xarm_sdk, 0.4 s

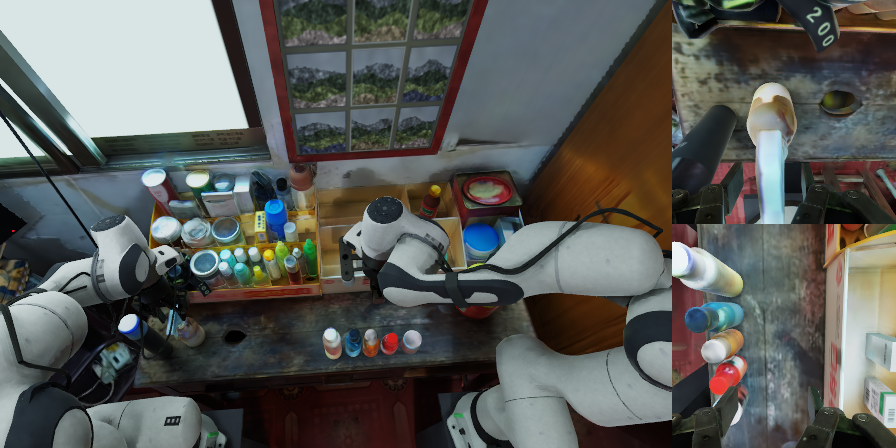R 320 -123 233, 0 -1 -100, 100 0 0, 62. L 292 428 185, -25 -8 -97, 5 -100 7, 52. Camera -93 -8 1179, 55 -2 -83, -7 -100 -2
right.set_servo_cartesian([320.0, -123.3, 233.2, -179.9, 0.4, 90.3])
right.set_gripper_position(601)
left.set_servo_cartesian([291.6, 428.2, 184.6, 175.7, 14.5, 1.8])
left.set_gripper_position(502)

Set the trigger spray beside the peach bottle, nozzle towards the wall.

right.set_servo_cartesian([320.1, -123.0, 233.2, -180.0, 0.3, 90.2])
right.set_gripper_position(599)
left.set_servo_cartesian([291.8, 428.0, 181.8, 175.6, 15.1, 2.3])
left.set_gripper_position(80)
